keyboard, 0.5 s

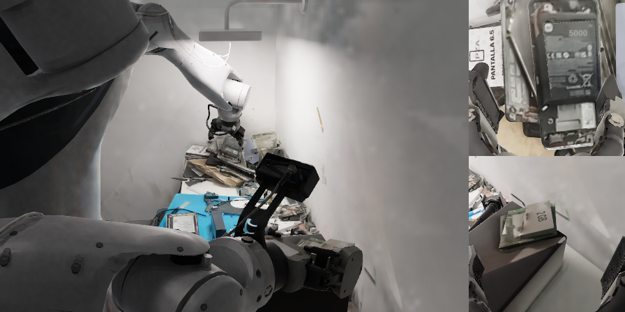R 111 290 457, 65 25 72, 74 1 -68, 121. L -26 397 1314, -8 77 63, 95 25 -19, 96. Camera 483, 0 33 94, 100 0 0

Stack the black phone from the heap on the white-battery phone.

L> d1
